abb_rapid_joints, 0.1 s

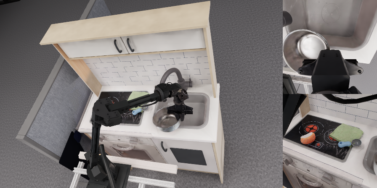R joints -44 33 -8 -3 76 -49, 264 -266 62, -19 9 -98, 10 -99 -11, 5. Camera -183 -507 896, 51 41 -76, 25 -91 -32
MoveAbsJ [-44.1,32.7,-7.5,-3.4,75.6,-49.4], vmax, fine, tool0;
g_MoveTo 5.3;

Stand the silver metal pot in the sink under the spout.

MoveAbsJ [-42.4,39.6,-18.6,-4.5,80.8,-43.1], vmax, fine, tool0;
g_MoveTo 0.0;
